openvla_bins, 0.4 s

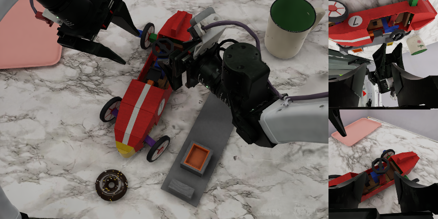R 22 -119 679, -64 -63 44, 76 -59 27, 64. L -77 -124 616, 45 34 82, 41 -90 15, 55. Camera 697, -5 -41 -91

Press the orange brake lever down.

134 132 119 128 128 128 186 128 127 126 130 128 128 161
